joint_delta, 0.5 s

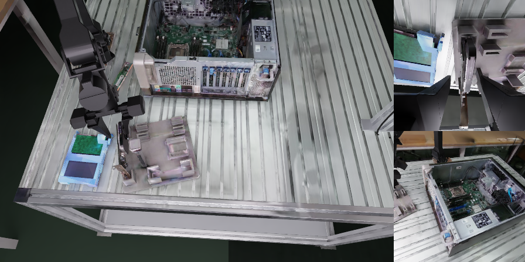R joints -29 92 61 -36 -1 -172, 322 -177 90, 35 -18 -92, 59 80 7, 46. Camera 710 -277 749, -31 34 -89, 74 67 0

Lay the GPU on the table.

R502518496520503503499
